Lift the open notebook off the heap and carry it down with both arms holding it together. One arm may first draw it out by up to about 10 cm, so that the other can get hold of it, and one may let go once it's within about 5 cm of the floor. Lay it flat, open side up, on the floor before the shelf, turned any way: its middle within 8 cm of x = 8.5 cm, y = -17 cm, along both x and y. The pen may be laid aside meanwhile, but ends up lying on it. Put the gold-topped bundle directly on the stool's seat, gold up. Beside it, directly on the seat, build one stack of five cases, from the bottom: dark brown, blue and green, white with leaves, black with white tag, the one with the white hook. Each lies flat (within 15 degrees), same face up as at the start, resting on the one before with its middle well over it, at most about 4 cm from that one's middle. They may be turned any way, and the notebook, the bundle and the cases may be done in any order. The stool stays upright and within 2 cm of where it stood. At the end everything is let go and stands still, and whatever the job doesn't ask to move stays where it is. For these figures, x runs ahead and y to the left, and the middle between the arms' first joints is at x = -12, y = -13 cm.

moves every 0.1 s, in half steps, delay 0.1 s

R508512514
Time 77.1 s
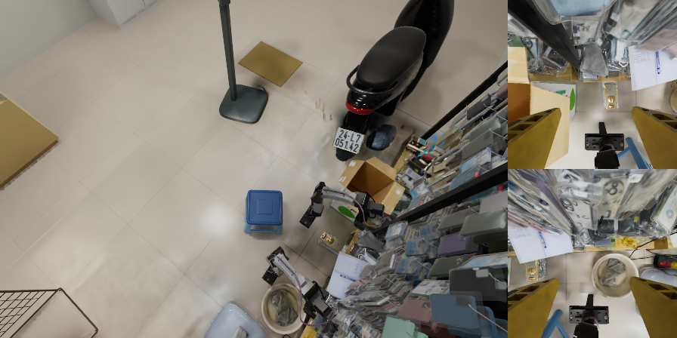C565 R587874225539588474441502419095 L668874335536589473440500420094

R514522529
R523536548
R526536555
R529536556495506496500
R531536552495510496500
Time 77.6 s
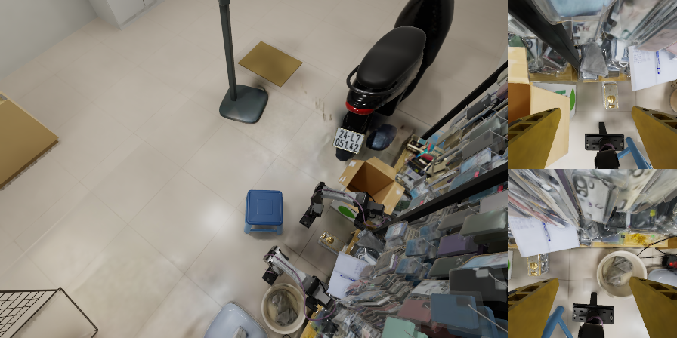C565 R591882236538590478446503416095 L668874335536589473440500420094

R533538548495512496500
R534540545496514495500
R532540546496514495500
R534538545495514494500
R535536546495514494500
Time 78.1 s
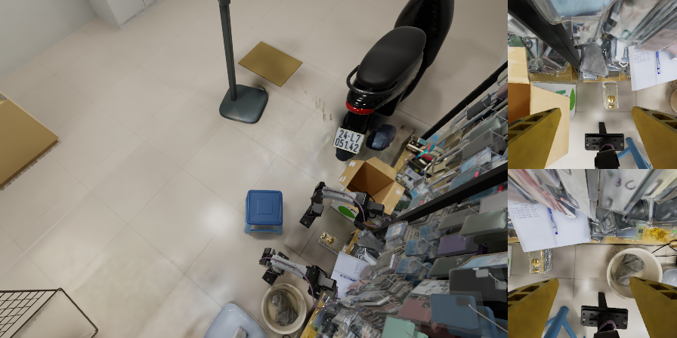C565 R598893250536591479447501415095 L668874335536589473440500420094

R535536546495514494500
R535538546495516494500
R536542548495514494500
R538546547496514495500
R539546546496514495500
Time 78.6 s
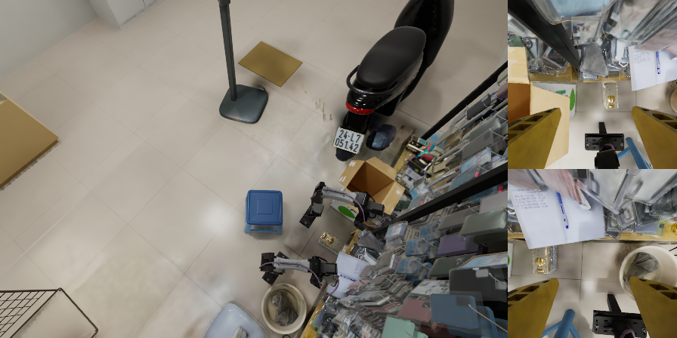C565 R604902263535591479447501415095 L668874335536589473440500420094

R540546547496514495500
R540546547495514494500
R540546550495514494500
R540546550495512494500
R540546550496512495500
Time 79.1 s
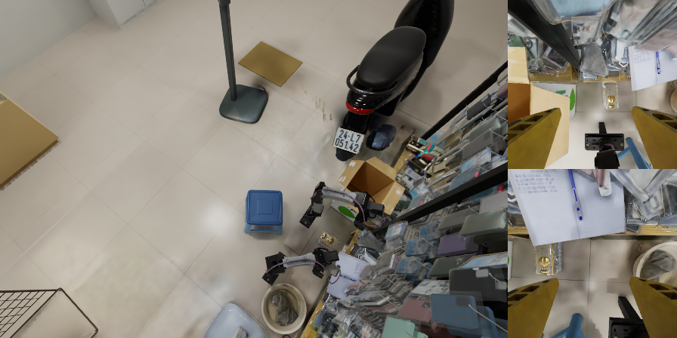C565 R611912276534591478446500416095 L668874335536589473440500420094

R540546550496512495500
R538546551496512495500
R538546551495510494500
R540544553495510494500
R542542553495510494500
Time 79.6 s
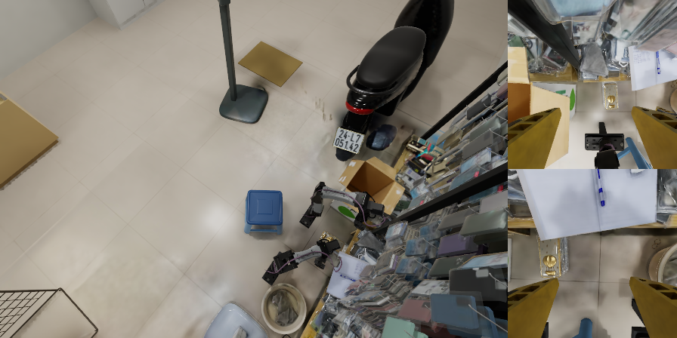C565 R617924288532592478445499416095 L668874335536589473440500420094

R545540554497508492500
R550534557498508491500
R550532557497508490500
R550532560497508490500
R547536560497506492500
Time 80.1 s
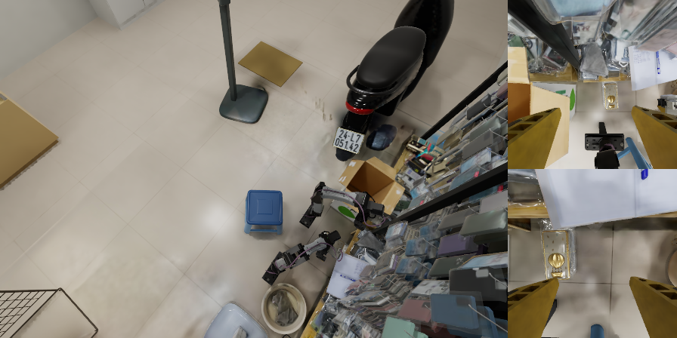C565 R623935301531592477445498417095 L668874335536589473440500420094

R547538560497506492500
R546538558497506492500
R544540559497506492500
R533524538495506494500
R530522533495506494500
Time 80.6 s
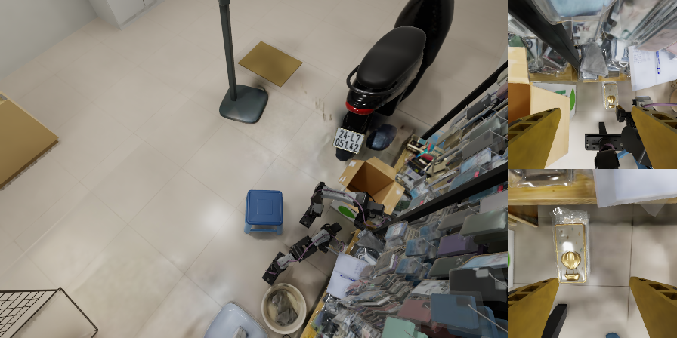C565 R630944314531592478445499417095 L668874335536589473440500420094

R528518527494506495500
R528522531494506495500
R521518522493504498500
R515516514493504498500
R516510511493504498500
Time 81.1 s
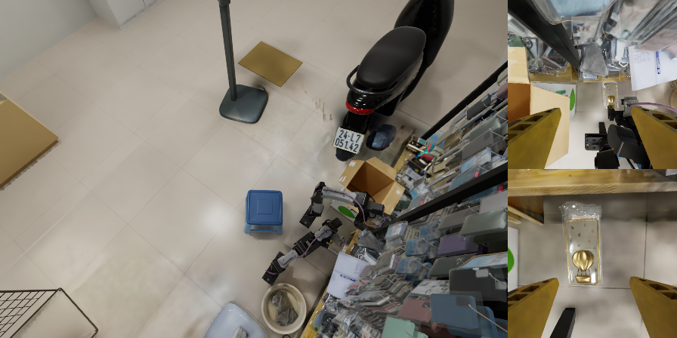C565 R634948320532592478444500417095 L668874335536589473440500420094

R515512514493504498500
R511512512493502498500
R506514508492502499500
R508512507492502499500
R512512509493504498500
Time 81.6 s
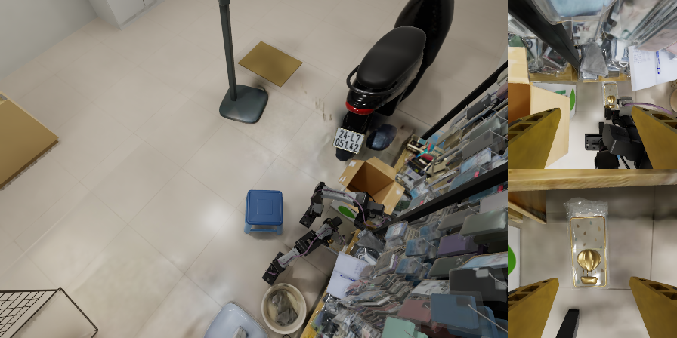C565 R635951323532592479443501417095 L668874335536589473440500420094

R510510507493504498500
R507508502492504499500
R503504498492502499500
R502502493492502499500
R501502492492502499500
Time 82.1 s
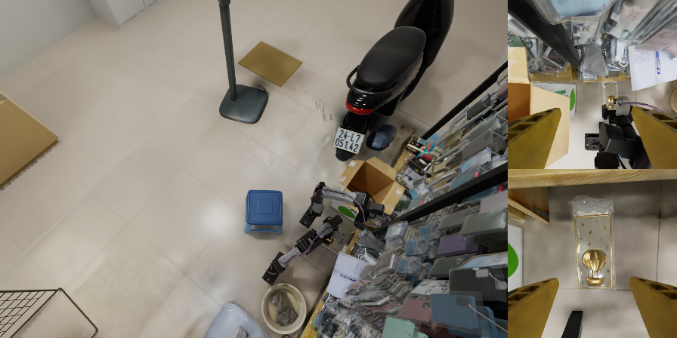C565 R637952325532592479443501418095 L668874335536589473440500420094

R500502493492502499500
R500502493492502499500
R500502493492502499500
R501502494493502500500
R499502496
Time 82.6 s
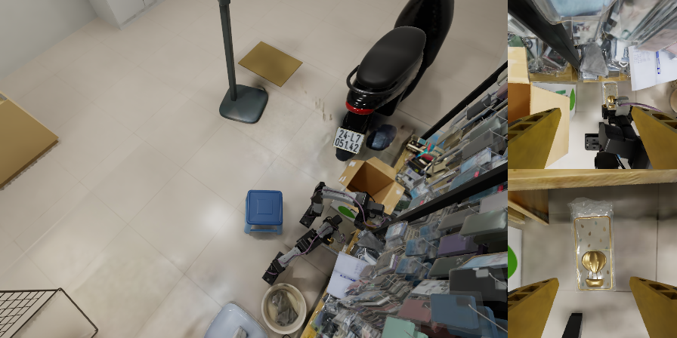C565 R637952325533591476443500418095 L668874335536589473440500420094

hold
hold
hold
hold
hold
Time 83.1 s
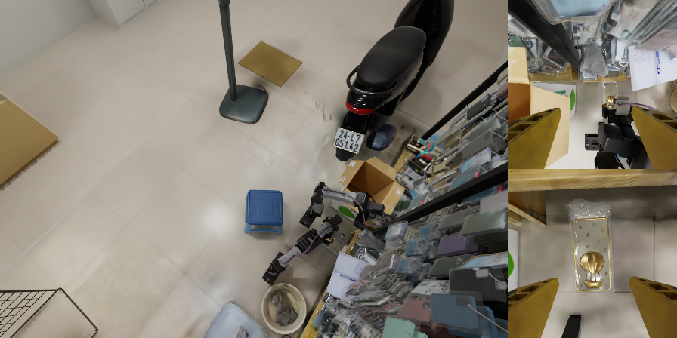C565 R637952324533591475442498419095 L668874335536589473440500420094

R499526496500498503500
R500554490499496506500
R506574485499496506500
R510584483498494504500
R515564486501494502500
R522540489505496496500
R522520493505496496500
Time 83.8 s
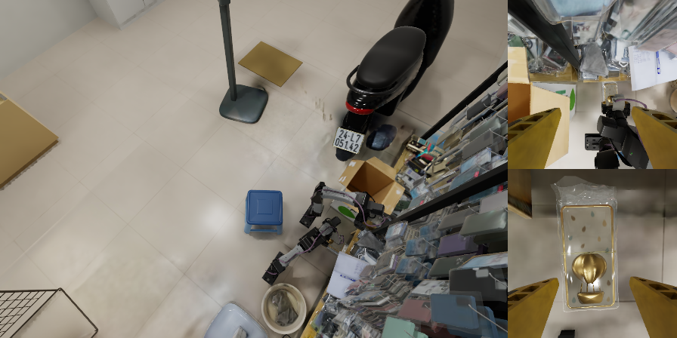C565 R638964323531591473443495418095 L668874335536589473440500420094

R514514495506496498500
R507524492
R507532490
R505540486
R504542485
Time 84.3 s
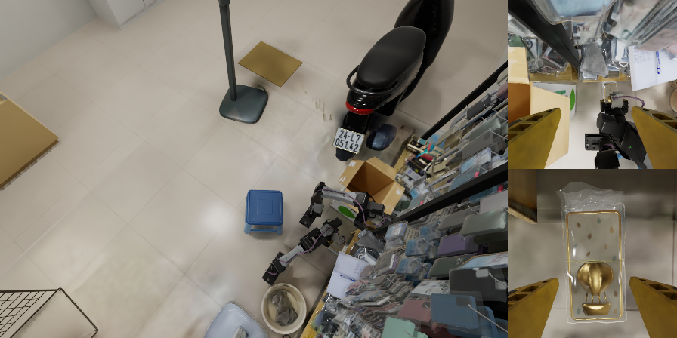C565 R641967322534591475444498417095 L668874335536589473440500420094

R505540486
R506538488
R506538488
R507538490
R508532491
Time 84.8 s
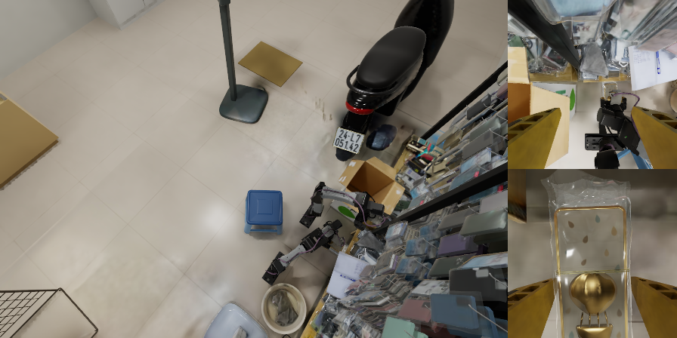C565 R642972320533591474444497417095 L668874335536589473440500420094

R511528494
R510516497
R513506500507498500500
R512500503506498498500
R512500506506498498500
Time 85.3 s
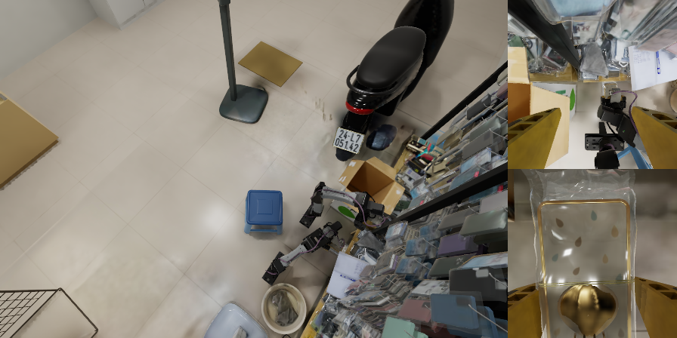C565 R643975319532591474444496418095 L668874335536589473440500420094

R511500504507498500492
R510500503507498500492
R510500503506498501484
R507500502506498501484
R504500499504498502484
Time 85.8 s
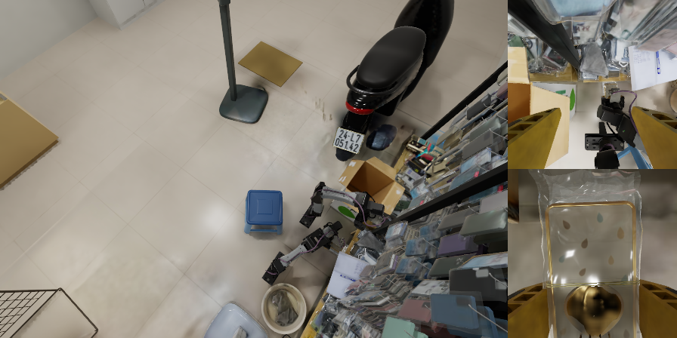C565 R644975320533591475444498417082 L668874335536589473440500420094

R503500500503498500484
R500482503503498500492
R494466505503498500492
R483442508503500500492
R473420510
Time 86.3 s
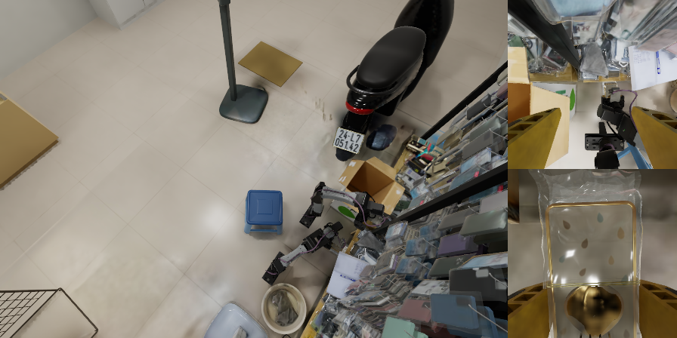C565 R644975319533591475444498417082 L668874335536589473440500420094

R465398514
R468382514501500494490
R472376519503500490490
R467380520501502492490
R462388513500504493490
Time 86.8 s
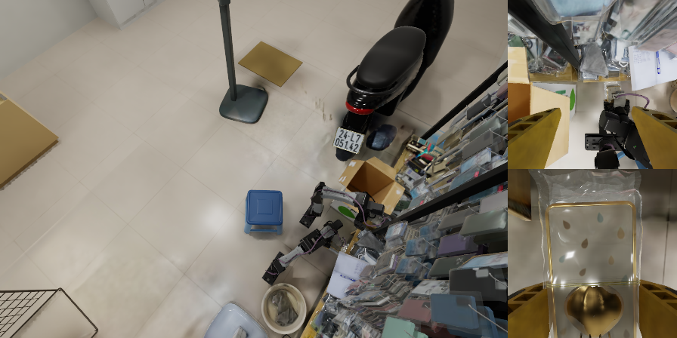C565 R638960321531592477446498416082 L668874335536589473440500420094

R459392508498504494490
R471416504498504494490
R481436502498504494490
R492456499500504493490
R497462500498504491490
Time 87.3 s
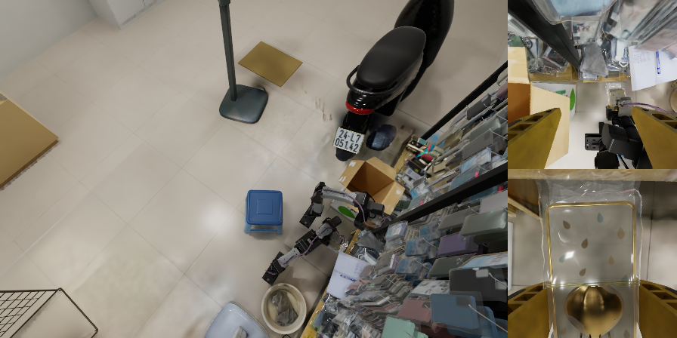C565 R633952322529593477446496416082 L668874335536589473440500420094

R501462502500504490490
R501462502500504490490
R502462503500502490490
R504468502500502490490
R505482496497500492490
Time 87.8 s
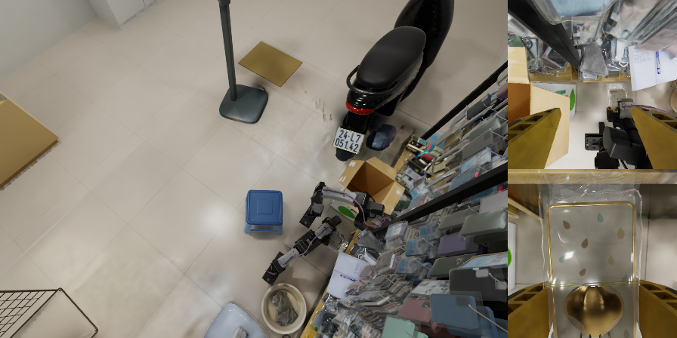C565 R633947323531592478445499417082 L668874335536589473440500420094

R504496495
R502506493
R499508496
R498508497
R499508498
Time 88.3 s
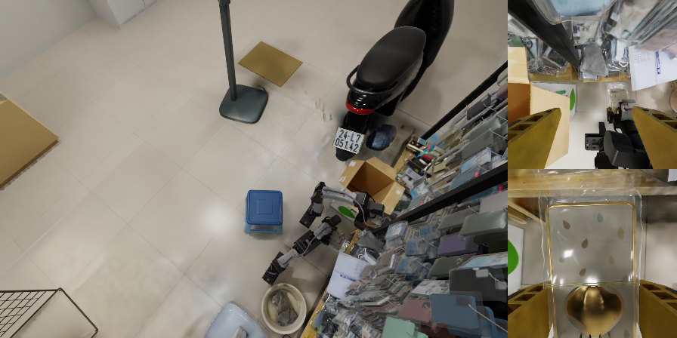C565 R633946323533591476444499417081 L668874335536589473440500420094

R499508498
R500508500
R500508500
R500508500
R500508500
R490490497501492502490
R481472494501484502490
R468444491501472502490 L498514497494492502500
R466410495505464496490 L496526491489484506500
